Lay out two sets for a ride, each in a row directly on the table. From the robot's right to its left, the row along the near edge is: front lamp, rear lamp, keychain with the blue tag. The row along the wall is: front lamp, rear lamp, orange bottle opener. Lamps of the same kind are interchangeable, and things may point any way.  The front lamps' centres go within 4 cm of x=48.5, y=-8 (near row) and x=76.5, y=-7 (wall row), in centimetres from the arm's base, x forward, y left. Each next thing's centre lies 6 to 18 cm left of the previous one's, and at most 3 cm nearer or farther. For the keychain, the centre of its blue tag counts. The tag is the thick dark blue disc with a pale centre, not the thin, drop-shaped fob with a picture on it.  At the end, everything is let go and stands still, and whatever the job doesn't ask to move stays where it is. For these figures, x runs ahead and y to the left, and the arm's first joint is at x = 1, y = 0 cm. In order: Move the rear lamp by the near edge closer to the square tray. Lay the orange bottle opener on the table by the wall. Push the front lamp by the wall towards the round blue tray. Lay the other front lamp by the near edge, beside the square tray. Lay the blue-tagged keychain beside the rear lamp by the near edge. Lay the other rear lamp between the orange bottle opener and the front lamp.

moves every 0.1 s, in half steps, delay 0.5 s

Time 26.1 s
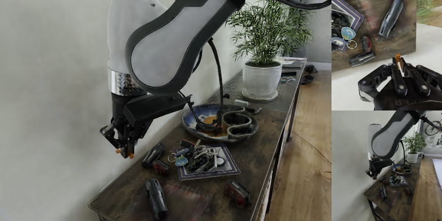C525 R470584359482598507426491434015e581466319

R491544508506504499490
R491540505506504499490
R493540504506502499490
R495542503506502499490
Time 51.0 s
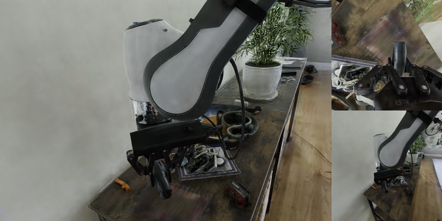C525 R495595349500600499403500474036e583459314

R584472520
R588474522
R589476524501498502490
R598478528
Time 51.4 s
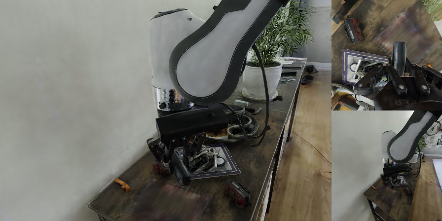C525 R506592354500600499404500474036e589453315

R583480523
R584480524
R586480523
R594480528
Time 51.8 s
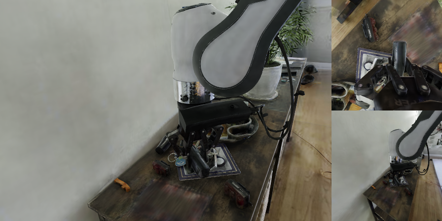C525 R517591358500600499404500473036e595448316

R578480521
R582482524
R583484525503498501490
R591486528
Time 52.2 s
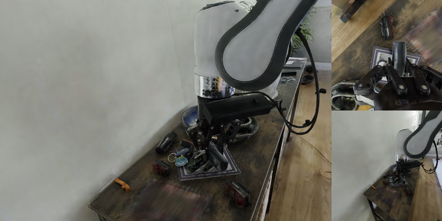C525 R528591363500600499404500473036e600445317

R574486523
R571504521
R565518520
R560528518
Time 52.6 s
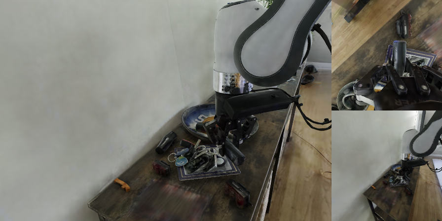C525 R540591367500600499404500473036e604443317

R543540514
R524546509
R508548505
R500536504
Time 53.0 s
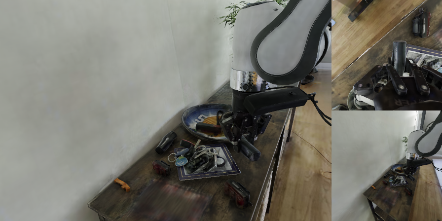C525 R550593371500600499404500472036e607442319

R499530505
R496524509
R494520510
R493520511
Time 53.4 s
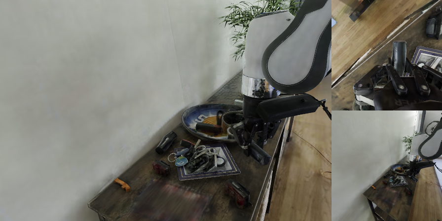C525 R556599372500600499404499472036e607443321

R494514513
R494514513
R494516513
R495518512
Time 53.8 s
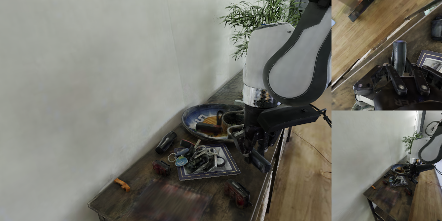C525 R556603371500600499404499472036e605446324

R495514512
R495508512
R495504512502498499517
R495500512502498499517
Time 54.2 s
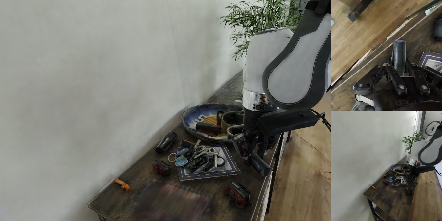C525 R556605371499600499404499472036e604448325

R495498512502498499517
R497498511502498499510
R498500508
R499502503
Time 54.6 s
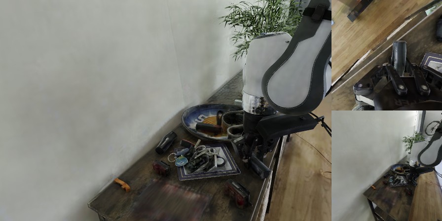C525 R556607371499600499404499472036e603449326

hold
R499504498
R501502497
hold
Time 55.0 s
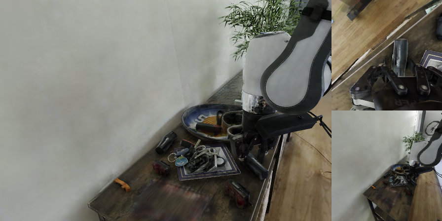C525 R556607373499600500404499471053e603449326

hold
hold
hold
hold
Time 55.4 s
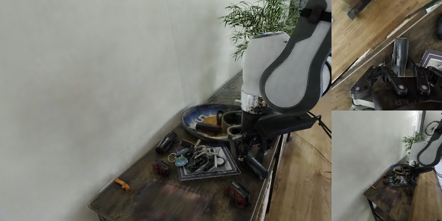C525 R555607373499600500404500471053e602449326

hold
R500480500
R500462500
R500432500
R501406497
R492396498497512499496
R483398499494524501500
R466418502488538500500
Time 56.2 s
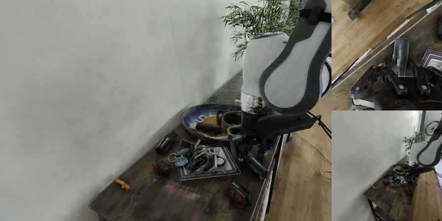C525 R556607373500600500404500471053e603448325

R447438506486548499500
R434460511485554498500
R425474514485556498500
R421488519484556496500
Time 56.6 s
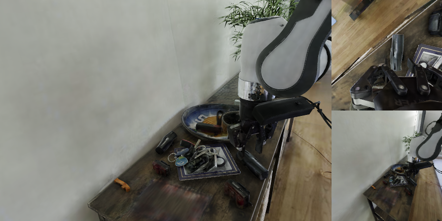C525 R554596374501600498403500474049e606444322

R421500524483558494500
R419508527482558492500
R418510530483558491500
R417512533482558490500
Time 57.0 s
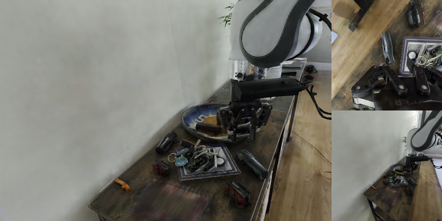C525 R547586376500600491400500497049e607442319

R417510533481558488500
R417510533483558487500
R417510533482556485500
R439512527488542488500
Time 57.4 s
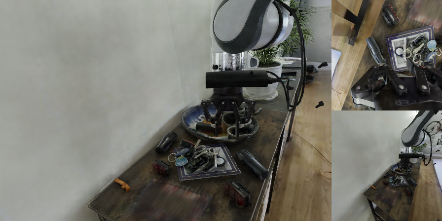C525 R536584378499598482403503523049e603447322

R443512525488538488500
R449512523488536488500
R451510522488536488500
R463510520492528491500
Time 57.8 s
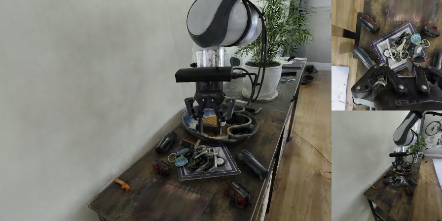C525 R525584381499596474412512547049e597454327

R467510519493526492500
R472510516493524492500
R473510514493522492500
R476510514496522493500
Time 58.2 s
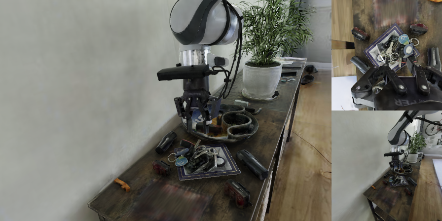C525 R517583383499595468422519559049e592461330

R476510514496520493500
R478510513496520493500
R478508511494520494500
R485510509497516495500
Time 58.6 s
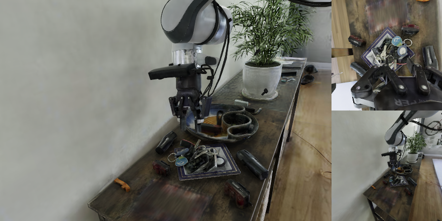C525 R513583385499594465428523565049e590466332

R492510510497514495500
R495510508498510497500
R499510505498508497500
R499510505499508498500
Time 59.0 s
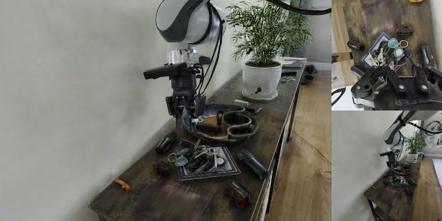C525 R510583386498593463433526569049e588469333

R500508504499508498500
R500508504499506498500
R502506503
hold
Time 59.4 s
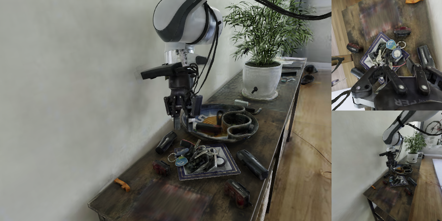C525 R509583386498593463435527571049e587471334

hold
hold
hold
hold
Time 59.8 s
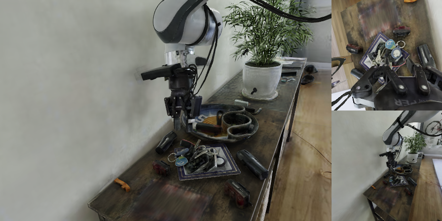C525 R509585387498593462437528572049e587472334

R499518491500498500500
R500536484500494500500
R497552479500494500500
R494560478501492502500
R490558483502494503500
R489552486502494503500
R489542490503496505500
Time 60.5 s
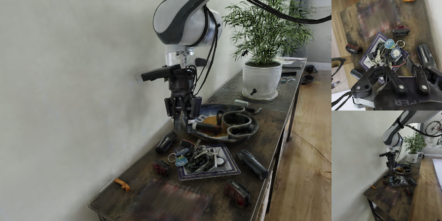C525 R509586386499592462437529572049e587473334

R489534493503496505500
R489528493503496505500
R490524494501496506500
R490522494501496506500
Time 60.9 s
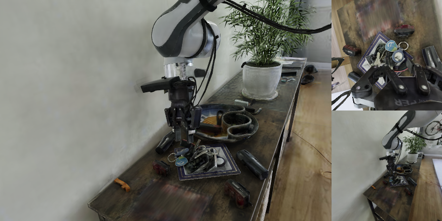C525 R509594383501592461437531571049e585476334

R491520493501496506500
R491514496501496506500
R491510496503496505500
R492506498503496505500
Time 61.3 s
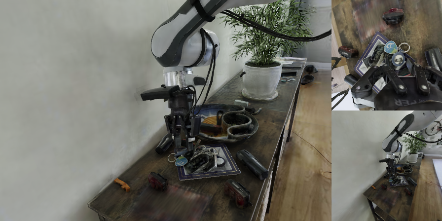C525 R508598382501592462437531571049e584478334

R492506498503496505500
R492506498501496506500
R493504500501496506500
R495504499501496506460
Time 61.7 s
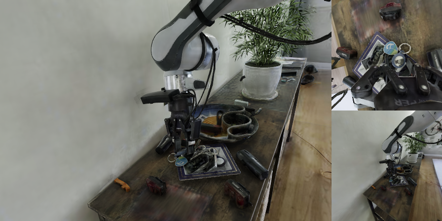C525 R508600382501592461437531572049e583479335

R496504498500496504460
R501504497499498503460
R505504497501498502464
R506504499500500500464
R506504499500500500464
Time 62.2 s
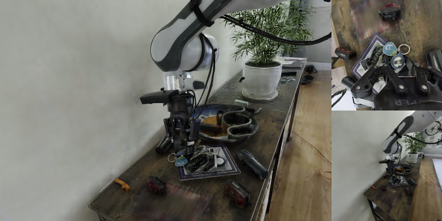C525 R507600382500593462436529571045e583479334

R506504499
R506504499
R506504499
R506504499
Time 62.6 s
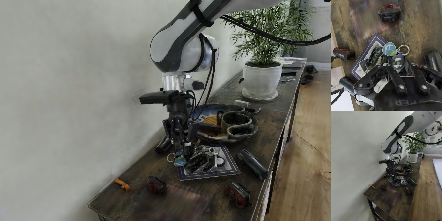C525 R507600382500593462435528570036e583479334

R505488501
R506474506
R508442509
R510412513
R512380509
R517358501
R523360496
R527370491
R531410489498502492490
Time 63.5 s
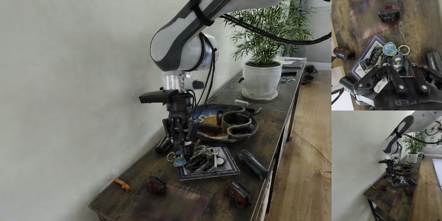C525 R506598383498593463435527571036e584477334

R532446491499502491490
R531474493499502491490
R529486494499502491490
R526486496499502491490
